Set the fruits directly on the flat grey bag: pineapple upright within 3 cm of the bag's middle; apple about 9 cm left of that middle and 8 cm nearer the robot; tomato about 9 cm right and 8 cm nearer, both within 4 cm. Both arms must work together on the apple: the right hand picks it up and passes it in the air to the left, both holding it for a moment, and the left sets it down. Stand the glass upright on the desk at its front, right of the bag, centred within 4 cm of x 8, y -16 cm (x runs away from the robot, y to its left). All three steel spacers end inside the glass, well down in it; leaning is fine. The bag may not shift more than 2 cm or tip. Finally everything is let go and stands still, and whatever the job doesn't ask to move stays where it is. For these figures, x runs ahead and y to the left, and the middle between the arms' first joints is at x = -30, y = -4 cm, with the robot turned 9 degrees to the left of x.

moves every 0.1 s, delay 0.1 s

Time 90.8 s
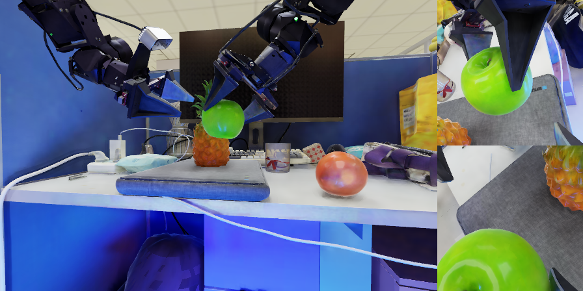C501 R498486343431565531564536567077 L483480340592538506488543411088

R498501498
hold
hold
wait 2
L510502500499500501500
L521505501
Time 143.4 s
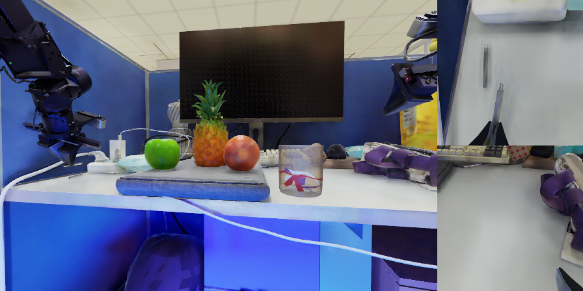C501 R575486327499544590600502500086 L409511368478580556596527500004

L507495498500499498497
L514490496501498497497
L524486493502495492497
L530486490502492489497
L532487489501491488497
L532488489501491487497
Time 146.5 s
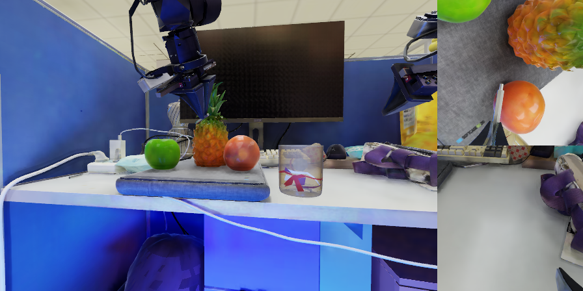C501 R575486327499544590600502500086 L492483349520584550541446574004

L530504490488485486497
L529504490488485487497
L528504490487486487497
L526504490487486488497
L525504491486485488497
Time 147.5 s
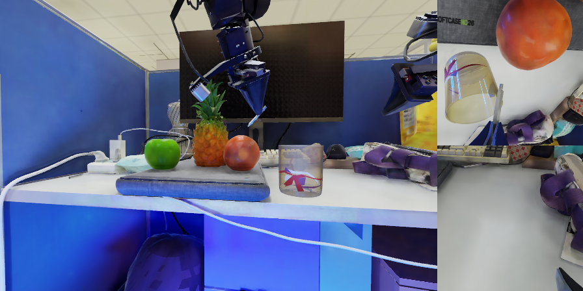C501 R575486327499544590600502500086 L518482344536587535481470594004

L516506491484485492497
L517507491484486493497
L516506492485488494497
L513507492487490496497
L510507493492494499497
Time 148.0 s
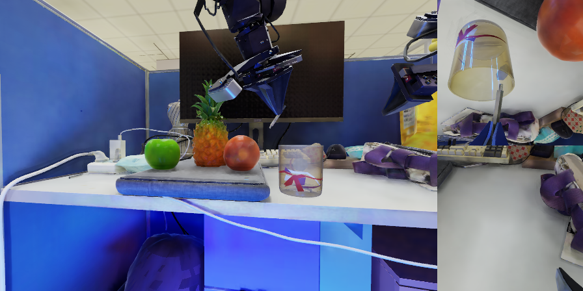C501 R575486327499544590600502500086 L526483342541587526459492591004

L508507494495498501497
L506507494497500501497
L505508495497500501497
L506507496
L507507496
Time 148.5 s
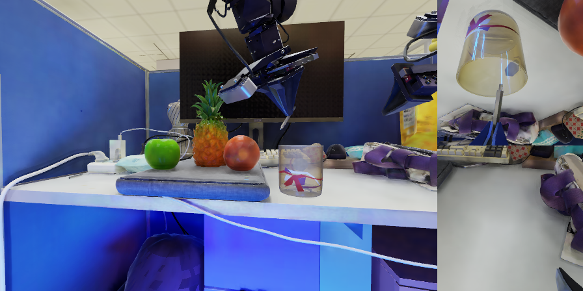C501 R575486327499544590600502500086 L530484341541588524456496589004

L504506496
L501506496
L499506497
L499506498
L499505497
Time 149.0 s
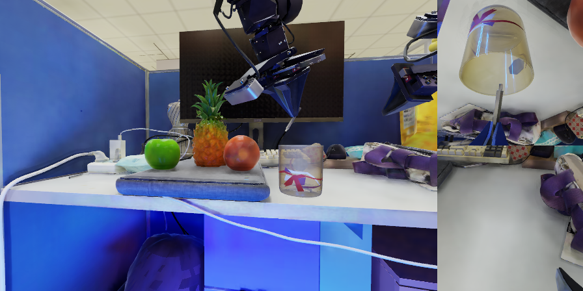C501 R575486327499544590600502500086 L532484341541588524456497590004

L499504497
L499502499
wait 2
L506514503
L513526506499501501497
L515529508
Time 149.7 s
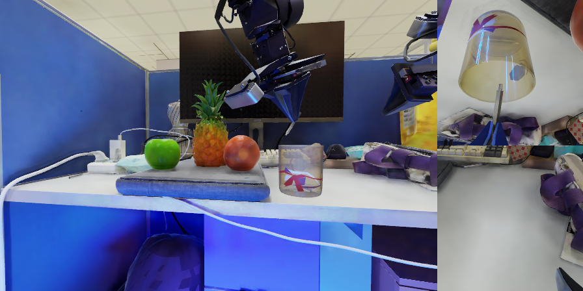C501 R575486327499544590600502500086 L533488341540589523456497590004

L513524506
L512515506
L511512506
L509511504
L507508504
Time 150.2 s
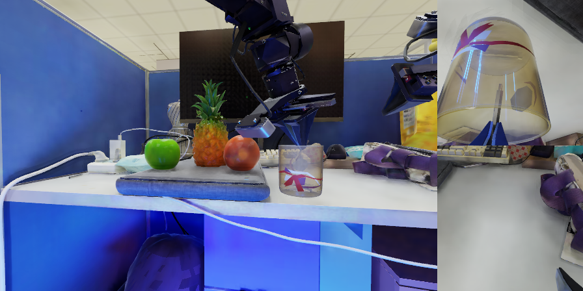C501 R575486327499544590600502500086 L537500344538590521456498590004

L506506503
L506505503
L505505503
L505506502
L505505503
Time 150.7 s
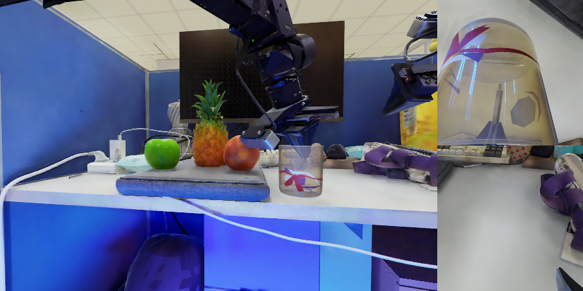C501 R575486327499544590600502500086 L539504345539590521456498590004

L505502502
L503500501
L502498501
L502498501
L502498500
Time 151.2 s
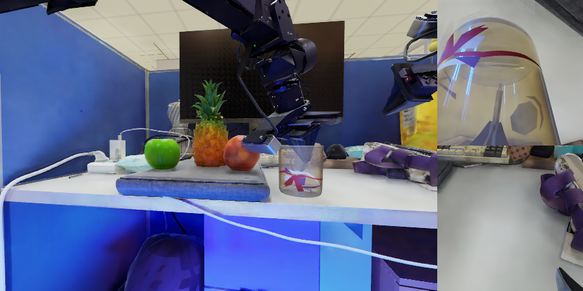C501 R575486327499544590600502500086 L540505345539590522456497590004

L501498500
hold
hold
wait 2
L500499500500500500514
L499499500500500500510
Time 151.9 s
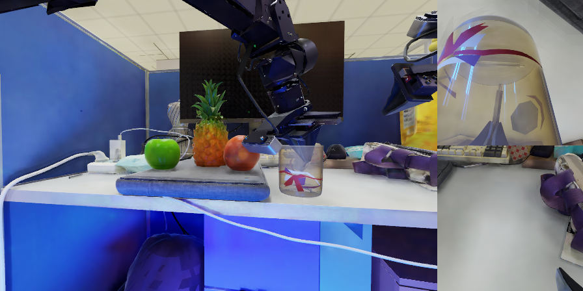C501 R575486327499544590600502500086 L540505345539589522456497590005

L499499500500500500506
hold
hold
hold
L498495499
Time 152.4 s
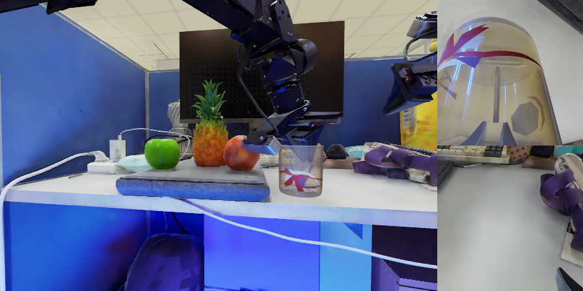C501 R575486327499544590600502500086 L540506345539589522456498590013

L496492498
L490480495
L485472492
L478473495
L473480498
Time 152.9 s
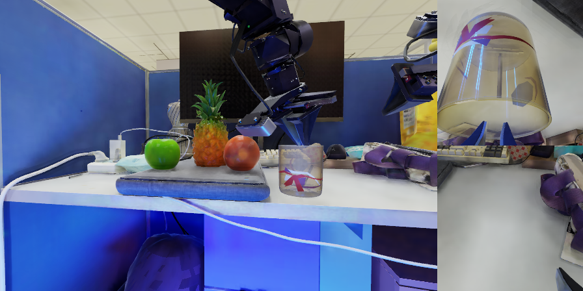C501 R575486327499544590600502500086 L537496343540589522456498590013

L467490502502502502500
L464493505504504503500
L464493507506506503500
L477496506505505502500
L477498506506506503500
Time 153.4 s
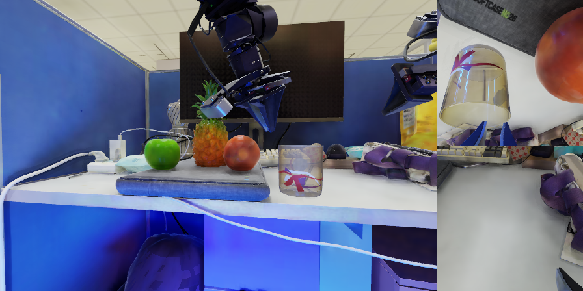C501 R575486327499544590600502500086 L521490344538589524460493591013

L471499505508508505500
L464497508510509506500
L462496511512509507500
L462499511511510508500
L465500510510509508500
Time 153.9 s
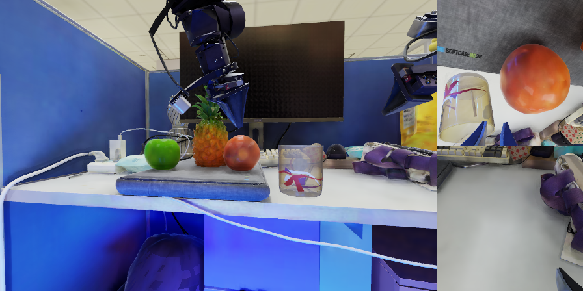C501 R575486327499544590600502500086 L506488346535589530473479594013

L465500510510510509500
L463501510511510510500
L466501509510509509500
L466502510509509510500
L464502511510510511500
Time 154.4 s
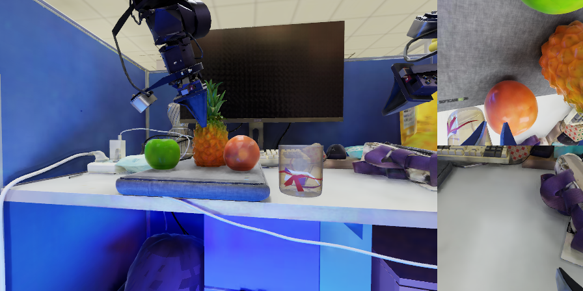C501 R575486327499544590600502500086 L489488349530588537490464593013

L468502509509509510500
L467502510509509511500
L465504511509510512500
L470504510507509511500
L469504511507509512500
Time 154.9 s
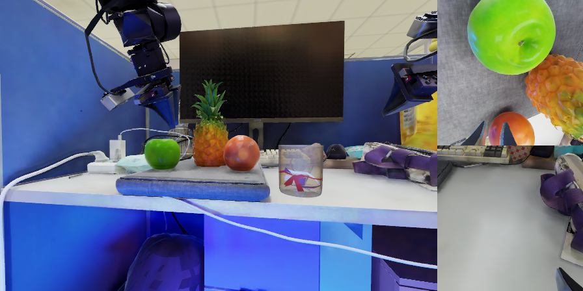C501 R575486327499544590600502500086 L474488352523587544509453588013

L466505511508511514500
L472505509506508512500
L472506510507509513500
L468507511507511515500
L473505510505507512500
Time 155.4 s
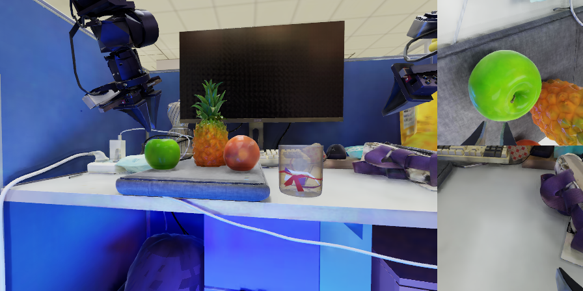C501 R575486327499544590600502500086 L461490356516585550530448580013

L473506510505508514500
L470508511506510516500
L463510514506511519500
L463509515506512520500
L466509514505513521500
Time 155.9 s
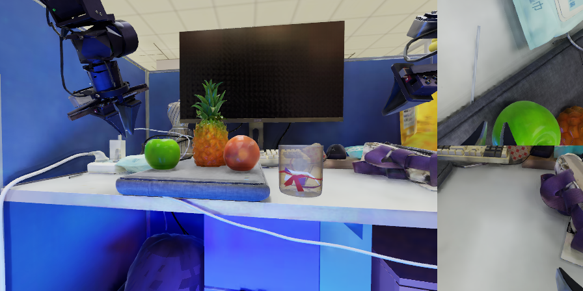C501 R575486327499544590600502500086 L447493360505584555553451570013

L467511513504512522500
L468512513503512522500
L469512512502511522500
L470511512501511522500
L472511512500511522500
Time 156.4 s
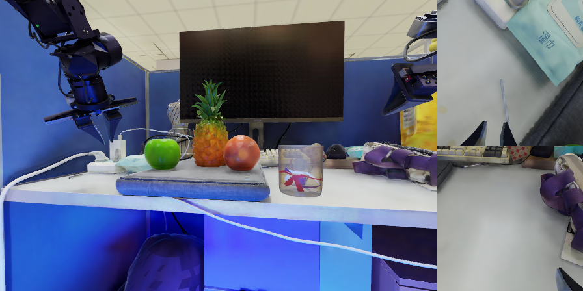C501 R575486327499544590600502500086 L433497365491580559577468555013

L473511511499511523500
L474510510498510523500
L475510510497510523500
L475510510496509522500
L477508509495509522500
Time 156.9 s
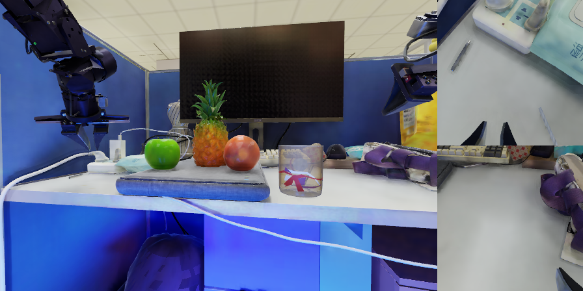C501 R575486327499544590600502500086 L422502369477577560592497540013

L478507509495509522500
L480506509494509522500
L481506508494508521500
L481505508495506517500
L482504507496503512500
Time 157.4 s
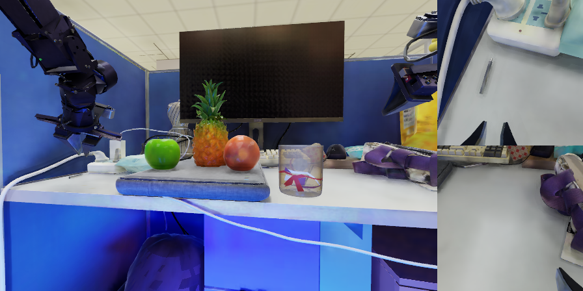C501 R575486327499544590600502500086 L414505371463573558593528524013

L484504506497502508500
L488504505498501507500
L489504505498501506500
L490504505499501506500
L489503505499501505500
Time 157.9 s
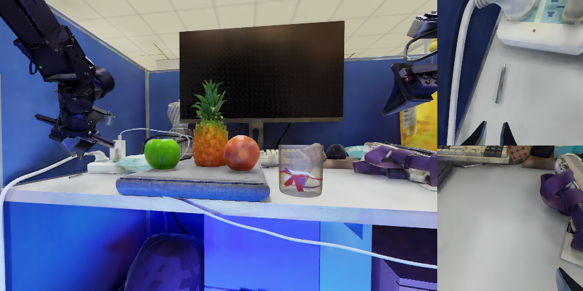C501 R575486327499544590600502500086 L409507373459571557591538518013

L490504505499500505500
L492504503499500504500
L495502502499499503500
L496501502
L496502501
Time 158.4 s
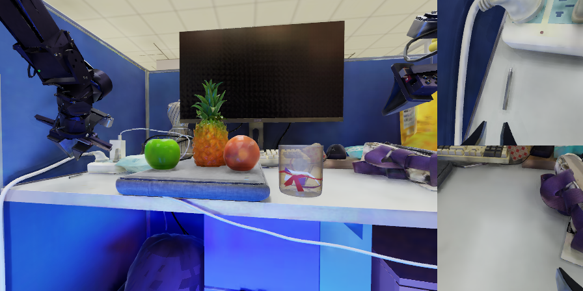C501 R575486327499544590600502500086 L407507375457571557590541516013

L496503500
L496503499
L497502500
hold
hold
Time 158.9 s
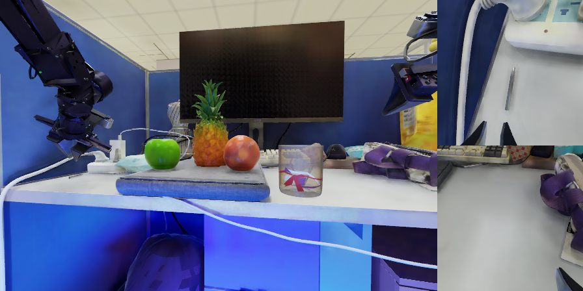C501 R575486327499544590600502500086 L406508374456570555589543517013

hold
hold
L496509506501500500507
L492516511501500500507
L493514509
L497512508
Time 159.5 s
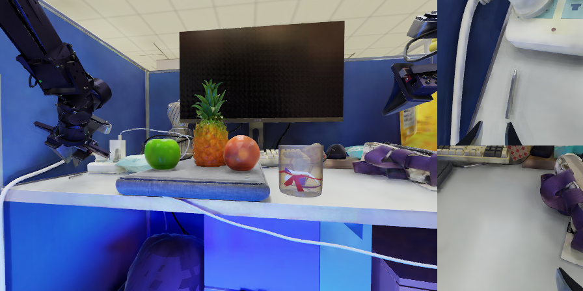C501 R575486327499544590600502500086 L404512376454570555588544518019

L499511508
L499513506
L498511505
L499509504
L501507503
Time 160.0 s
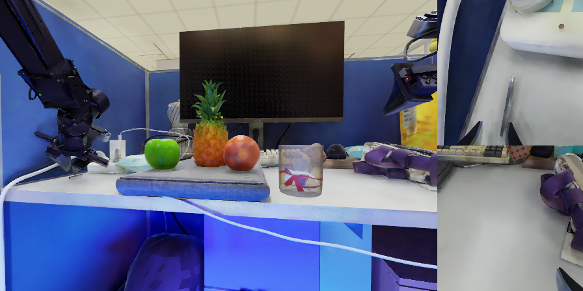C501 R575486327499544590600502500087 L402517379454570555588544518019

L501506503
L501508503
L500508503
L501507502
L502507499
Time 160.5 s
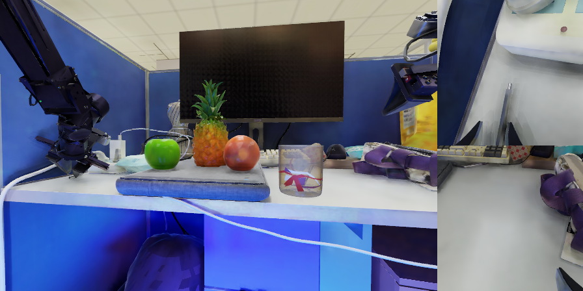C501 R575486327499544590600502500087 L401519381454568556588543519019

L502507497498502499500
L502507497497502499500
L503507497497502499500
L503507496497501498500
L503507496498501498500
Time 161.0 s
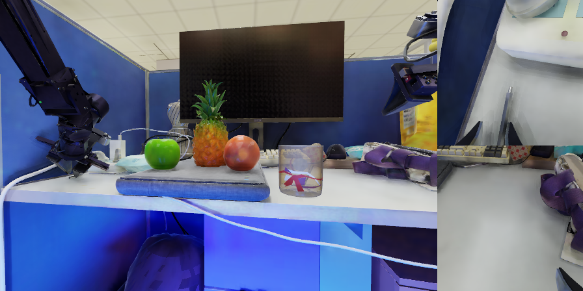C501 R575486327499544590600502500087 L401519381454568557588544519019

L503507496498501499500
L502506496
L502505497
L502506497
L502506496497501499481
L502505497498501499481
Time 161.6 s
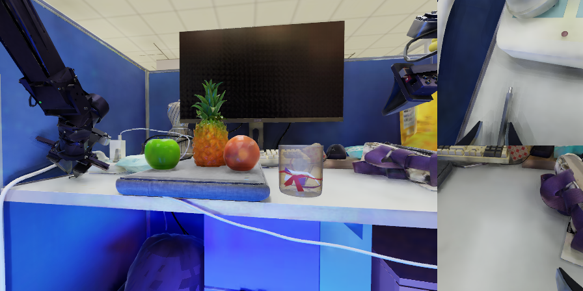C501 R575486327499544590600502500087 L401520381455568557588543518014

L499504496498500500492
L499503497
L499502497
L499503497
L499503497
L499502497
L499502498
L499502497
L499502497
L499502498
L499502498
L499502497
L499501497
L499500498
L500490497500500500497
L502481496
L507473491
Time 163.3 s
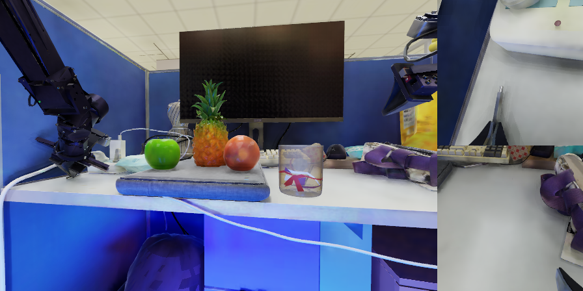C501 R575486327499544590600502500087 L402520379456571555589543516004

L512466490503499500497
L510471497504499500497
L503481503505499501497
L498487506505498501497
L498485508506498501497
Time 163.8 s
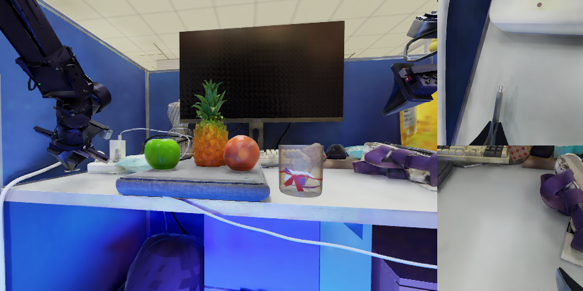C501 R575486327499544590600502500087 L405515374457573553589543513004

L498484509506498501497
L498484510507499501497
L499487508506499501497
L499492505503499500497
L499496502
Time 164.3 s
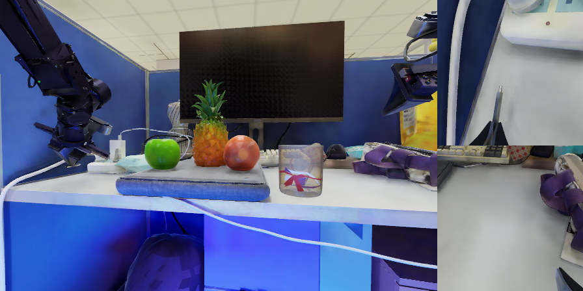C501 R575486327499544590600502500087 L405512376455570555589543516004

hold
hold
hold
L505495498498506503497
L510489497495512505497
L522482493493517507497
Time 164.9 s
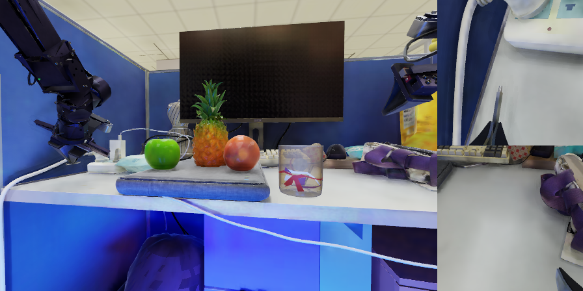C501 R575486327499544590600502500087 L405510376456570556588545514004

L533480489491520507497
L537480489492520507497
L535483489492518507497
L527488491494514506497
L527487490494514506497
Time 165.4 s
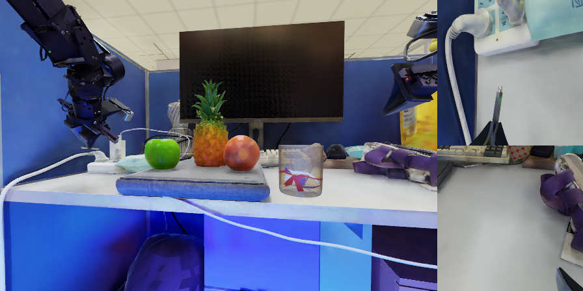C501 R575486327499544590600502500087 L419500371464572560583554485004

L529486490494515507497
L525487492495513506497
L526488491495514507497
L529487489494515508497
L524489491495513506497
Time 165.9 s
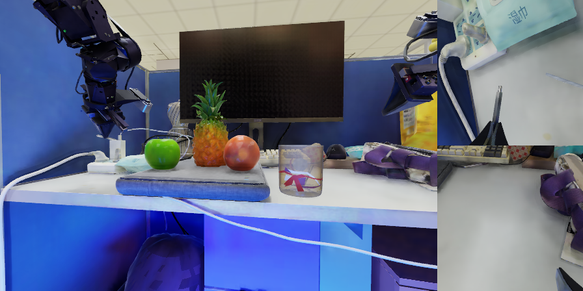C501 R575486327499544590600502500087 L432493367471573562572559464004

L524490491495514507497
L528490490495516508497
L525492492496513506497
L525493491496513506497
L529493490495516508497
